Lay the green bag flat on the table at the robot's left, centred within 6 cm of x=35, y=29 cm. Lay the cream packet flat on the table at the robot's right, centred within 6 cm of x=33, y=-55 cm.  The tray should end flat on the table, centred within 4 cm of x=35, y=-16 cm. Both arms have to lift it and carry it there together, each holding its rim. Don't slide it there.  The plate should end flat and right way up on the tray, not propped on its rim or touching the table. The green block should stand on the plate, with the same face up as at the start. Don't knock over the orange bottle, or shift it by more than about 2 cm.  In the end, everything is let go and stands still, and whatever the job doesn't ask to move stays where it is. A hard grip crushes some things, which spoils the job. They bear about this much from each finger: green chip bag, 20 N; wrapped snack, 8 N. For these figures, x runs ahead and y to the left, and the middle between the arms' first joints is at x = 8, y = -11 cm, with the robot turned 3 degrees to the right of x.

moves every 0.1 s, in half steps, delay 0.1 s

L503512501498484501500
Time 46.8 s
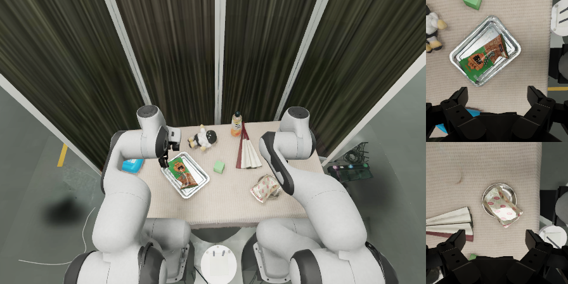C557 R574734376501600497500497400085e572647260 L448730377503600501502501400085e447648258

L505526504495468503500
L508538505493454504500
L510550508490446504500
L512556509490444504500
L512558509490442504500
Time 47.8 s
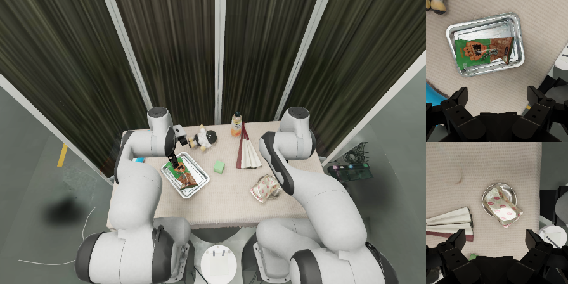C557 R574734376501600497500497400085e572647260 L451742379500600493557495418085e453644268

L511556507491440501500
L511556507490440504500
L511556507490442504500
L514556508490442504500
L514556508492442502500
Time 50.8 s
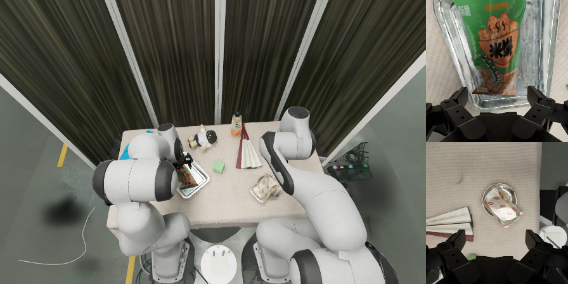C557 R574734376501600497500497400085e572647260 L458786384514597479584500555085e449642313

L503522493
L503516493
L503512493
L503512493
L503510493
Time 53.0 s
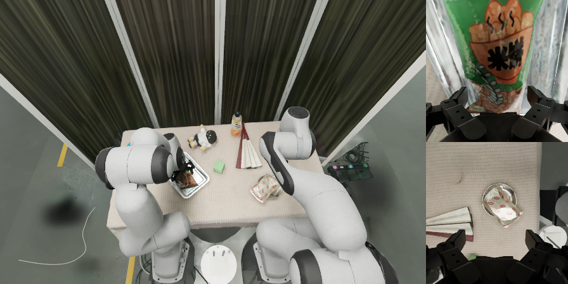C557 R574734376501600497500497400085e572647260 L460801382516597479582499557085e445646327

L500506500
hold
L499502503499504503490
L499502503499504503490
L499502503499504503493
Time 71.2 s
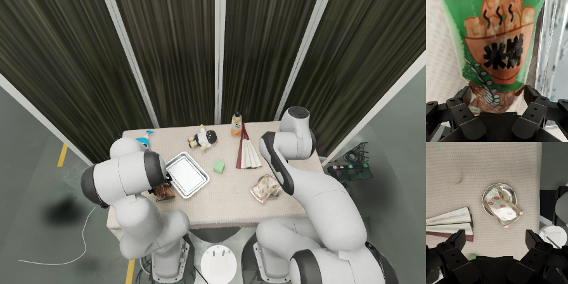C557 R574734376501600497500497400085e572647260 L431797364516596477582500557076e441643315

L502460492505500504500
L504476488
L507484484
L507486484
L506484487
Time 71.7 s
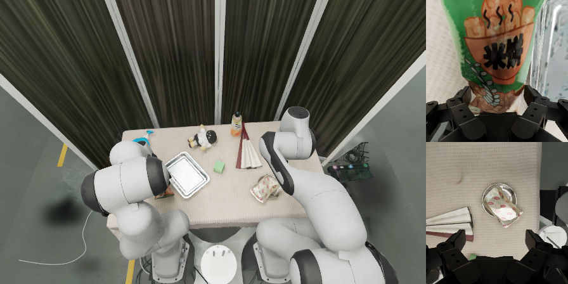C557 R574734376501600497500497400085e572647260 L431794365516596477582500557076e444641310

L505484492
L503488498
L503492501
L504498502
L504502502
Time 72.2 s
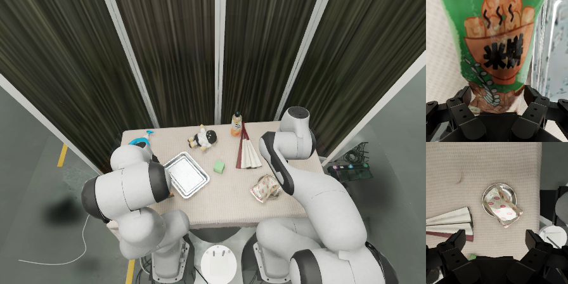C557 R574734376501600497500497400085e572647260 L431792363514597479582500557076e446640306

L505504504
L502504503
L502504503
L502504503
L502504503
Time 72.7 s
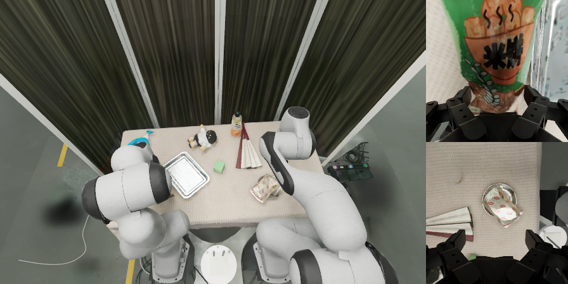C557 R574734376501600497500497400085e572647260 L431792363514597479582501557076e446640306

L502504503
L502504503
L500504504
L500504504
L499502506
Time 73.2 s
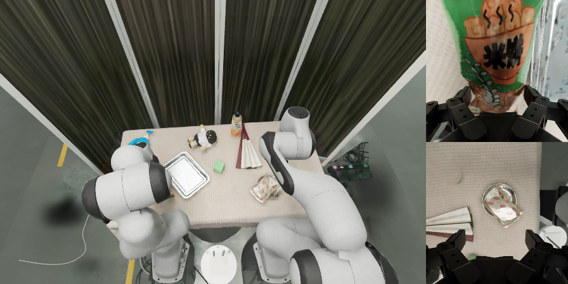C557 R574734376501600497500497400085e572647260 L431792363515597478582501558076e446640306

L499500506
L499500506
L498500504
hold
hold
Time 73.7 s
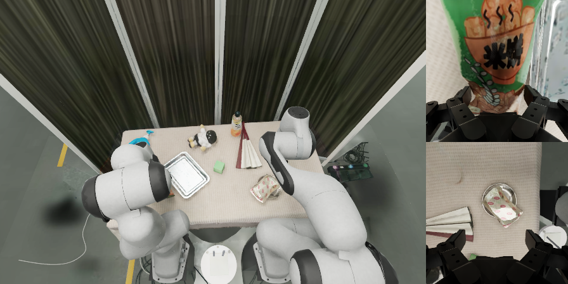C557 R574734376501600497500497400085e572647260 L431792363515597478582500558076e445640307

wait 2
L478498490
L455496481
L427492470
L408490461
L423490463
L431500465
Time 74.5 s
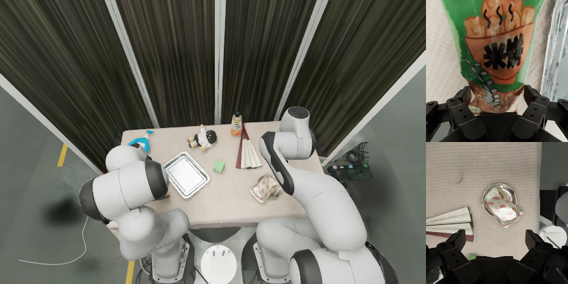C557 R574734376501600497500497400085e572647260 L424792361516597479580499559076e444640306

L443508469498506501500
L456510475498506501500
L467522480498506501500
L474532485499506503500
L479536492499508503500
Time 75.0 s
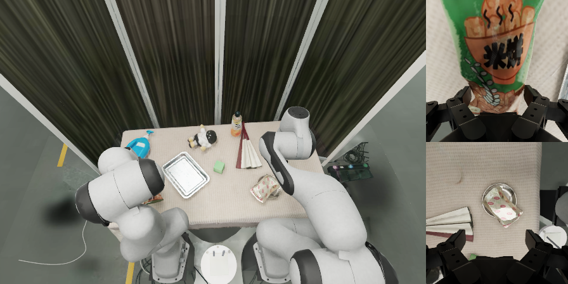C557 R574734376501600497500497400085e572647260 L416794357517596479580499560076e441641307

L481536493499508503500
L481532493499506503500
L481528495499506503500
L481524495501506502500
L482522497501506502500
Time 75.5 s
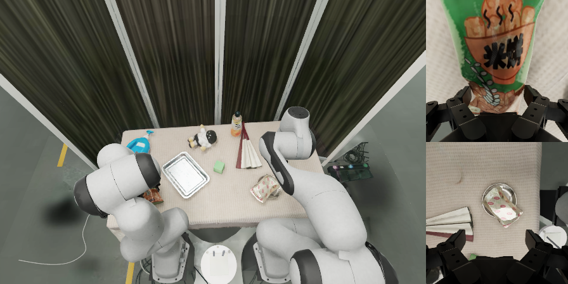C557 R574734376501600497500497400085e572647260 L416799356516596478581500559076e438642312

L482522497502506503500
L482518497502506503500
L483512496502506503500
L483508496501504502510
L483504496501504502510
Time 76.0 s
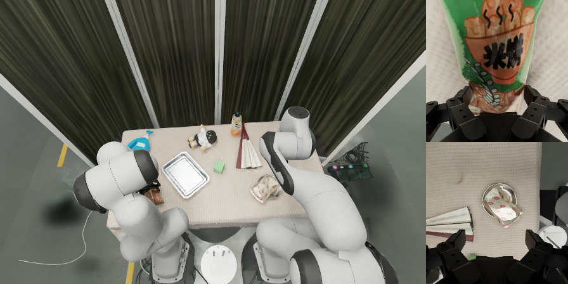C557 R574734376501600497500497400085e572647260 L416802356516596478581500559078e436643315

L483502496502506503507
L483502496501506502500
L487504494
L490504495
L495502496
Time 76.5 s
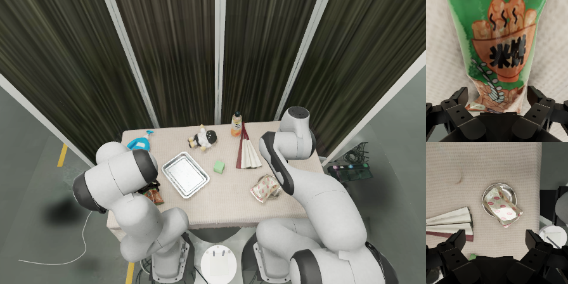C557 R574734376501600497500497400085e572647260 L414802356515596478582500558085e435643315

hold
hold
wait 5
R497522495499490503500 L499480506
R495546491499478506500 L495458510
R492574486497466511500 L491432515
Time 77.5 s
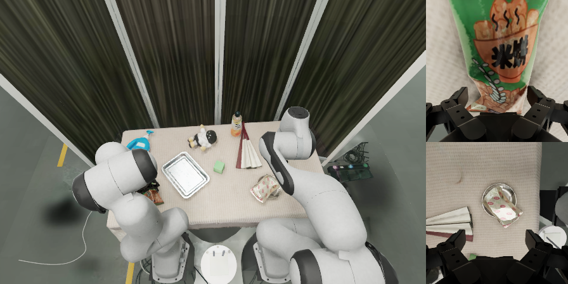C557 R574735376501600497503497400085e573647260 L413802356515596478582500557085e436643314

R489594486497458514500 L490408518
R489576490498466513500 L492418514
R488580491498464513500 L492410510
R486582492498460513500 L493406507
R488564496500468512500 L496424500
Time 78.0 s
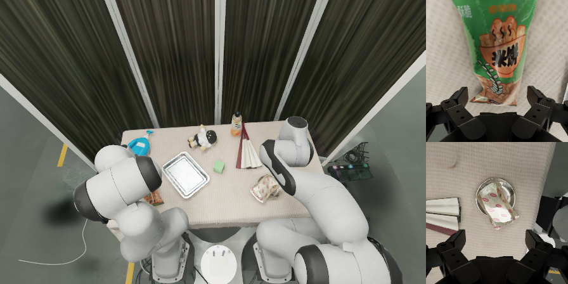C557 R573747373497600494524495403085e576646263 L411791360515597479582500557085e440641307

R489570493500468512500 L494414501
R489574493500466512500 L493406500
R488566496500470512500 L494412499
R486578492498466513500 L493410500
R485588491498460515500 L493412497
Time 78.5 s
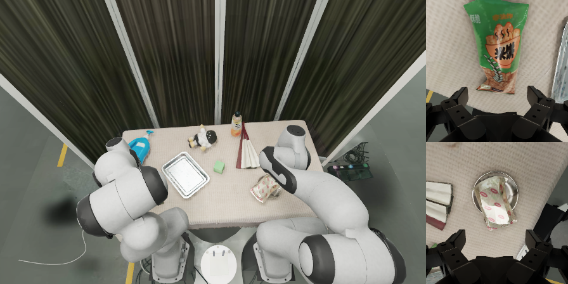C557 R572759370493599491543495410085e578644268 L409779361515597478582500557085e445639298

R487570494498468513500 L499432494
R486578492498466513500 L500452493
R487582494498464513500 L504470491
R486568497500470512500 L508480490
R489570497499476510500 L508484490
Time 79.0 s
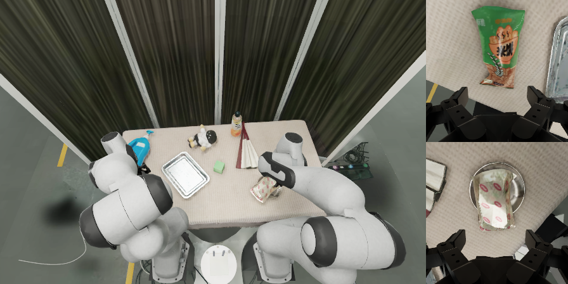C557 R570773367488598487564498423085e580641279 L408771362514597479582500557085e449639292

R493566500498482508500 L508484490
R494562501500484507500 L506484494
R494558501499486506500 L502486496
R495550503500490504500 L502490499
R496544505500494504500
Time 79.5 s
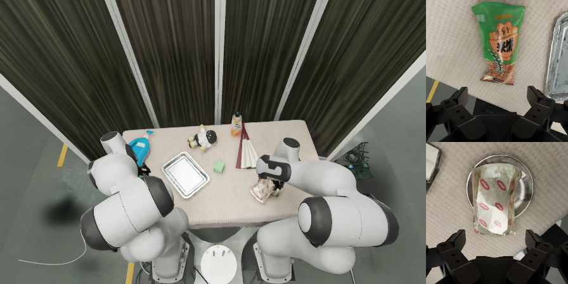C557 R569782366487598484571499430085e580640289 L408769361515596478582500557085e450639291

R497538507
R499534506 L500504500
R499530506 L502506499
R499530506 L502506499
R499526506 L502506499
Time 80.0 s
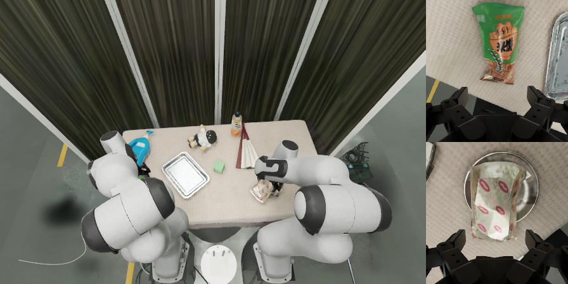C557 R569787366486598484572499430085e579640296 L408768361515597478582500557085e450639290

R499522506 L502506499
R499516506 L502506499
R499512506 L503506501
R500510507 L501506502
R500508507 L501504502
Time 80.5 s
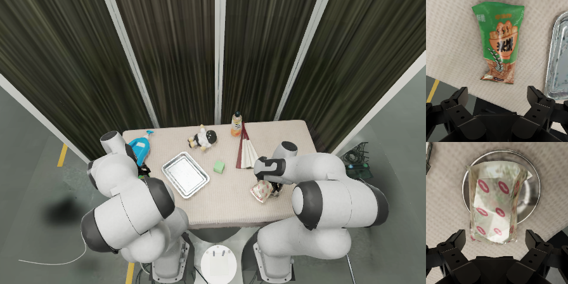C557 R569788366486598484572499430085e578640298 L408769361515596478582500557085e450639290

R499508506
R499506503
hold
hold
hold
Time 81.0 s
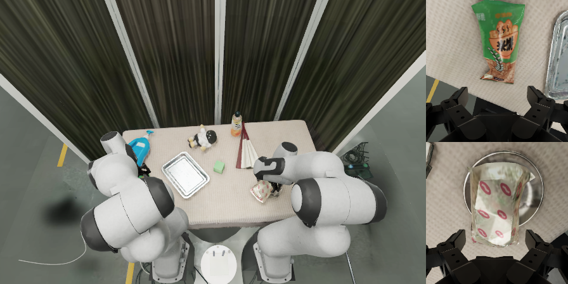C557 R569790366485598485572500431085e578640300 L409769360515596478582500557085e450639291

hold
hold
hold
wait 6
R499512503
R500524507
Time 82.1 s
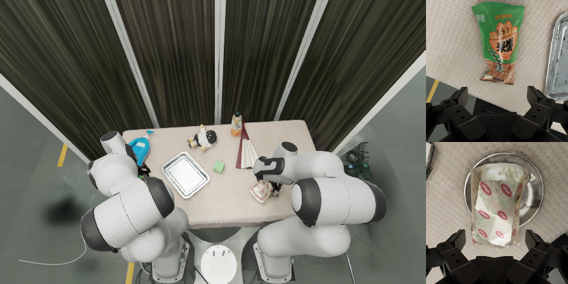C557 R569790367485598485572500430085e578640301 L408769361515596478582500557085e450639291

R501538506
R503546505
R504546502
R506542501
R505536504
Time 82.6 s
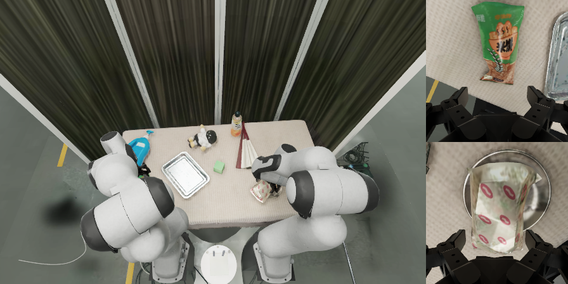C557 R568795367484598485571501430085e576640307 L408769361515596478582500557085e450639291

R505532504
R505526504
R504526502
R502524503
R502520503
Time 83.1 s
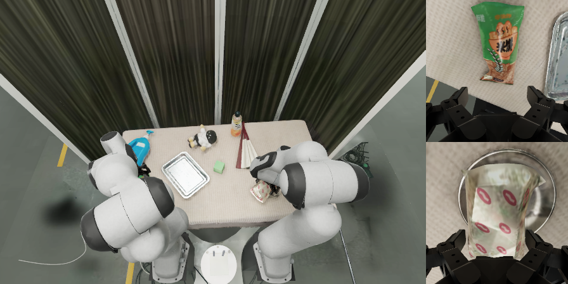C557 R569799367484598485571501430085e573641313 L408769361515596478582500557085e450639291

R501514502
R499510503
R499508503
R499506503
R498506501
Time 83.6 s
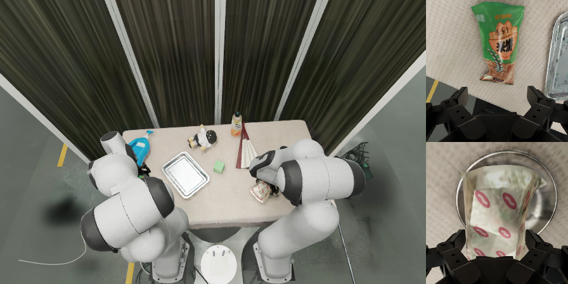C557 R569800367484598485572501430085e572642315 L408769361515596478582500557085e450639291

R498506501
R498504501
hold
hold
hold
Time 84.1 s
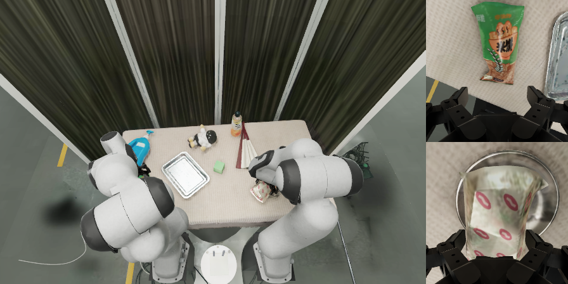C557 R569801368485598485572500431085e571642317 L408769361515596478582500557085e450639291

hold
hold
R499498498500500500495
R500498500500500500495
hold
hold
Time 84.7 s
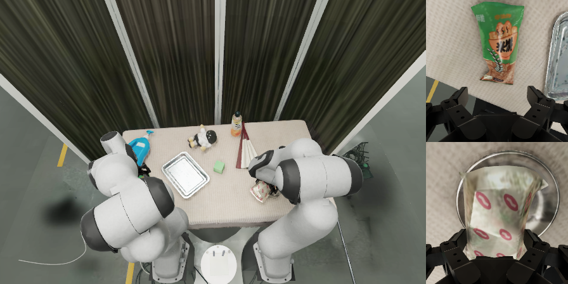C557 R569801368485598485572500431080e571642317 L409769361515596478582500557085e450639291

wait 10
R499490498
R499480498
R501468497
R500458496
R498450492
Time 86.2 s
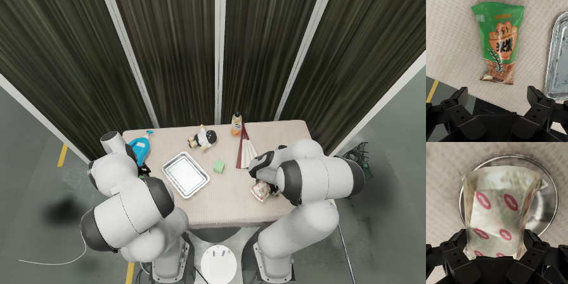C557 R569799369487598485573499431080e573642314 L409769361515596478582500557085e450639291

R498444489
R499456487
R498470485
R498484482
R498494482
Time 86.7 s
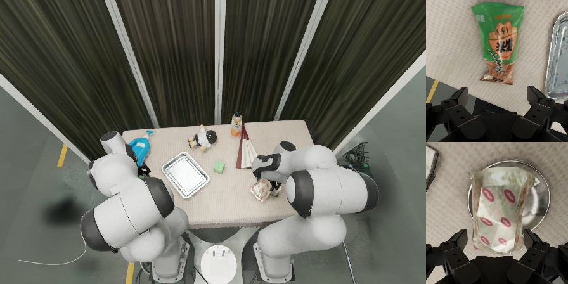C557 R569792370486598486572501431080e576640306 L409769361515596478582500557085e450639291

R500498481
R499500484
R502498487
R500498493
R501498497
